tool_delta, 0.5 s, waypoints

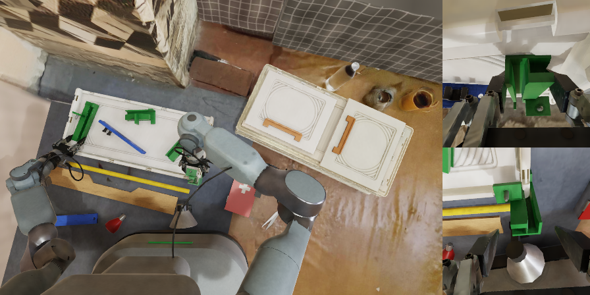R -123 981 -19, -9 87 -48, 98 -2 -22, 69. L -666 1108 147, 25 71 66, -94 1 34, 45. Camera 1137, -2 100 9, 100 2 0

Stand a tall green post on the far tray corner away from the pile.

R500500500500500500501 L431503443500501515455
